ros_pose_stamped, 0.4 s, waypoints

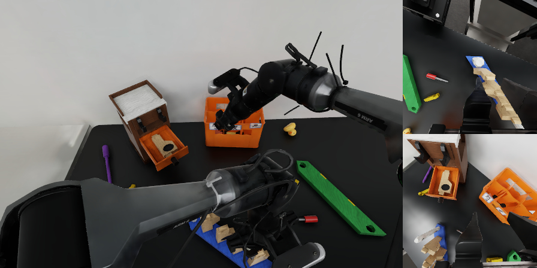R 440 -17 209, 35 38 -85, 69 -72 -4, 61. L 139 -69 129, -16 -7 -98, -33 94 -2, 43. Camera 27 36 628, 65 3 -76, -1 -100 -4
right_pose: {position: {x: 0.4404, y: -0.0166, z: 0.2094}, orientation: {x: -0.894, y: -0.355, z: -0.245, w: 0.118}}
right_gripper: {position: 0.0608}
left_pose: {position: {x: 0.1387, y: -0.0688, z: 0.1289}, orientation: {x: 0.168, y: -0.982, z: 0.023, w: 0.087}}
left_gripper: {position: 0.0429}

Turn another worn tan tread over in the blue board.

right_pose: {position: {x: 0.4403, y: -0.0166, z: 0.2094}, orientation: {x: -0.894, y: -0.355, z: -0.245, w: 0.118}}
right_gripper: {position: 0.0614}
left_pose: {position: {x: 0.1329, y: -0.0697, z: 0.0940}, orientation: {x: 0.172, y: -0.981, z: 0.020, w: 0.091}}
left_gripper: {position: 0.0436}
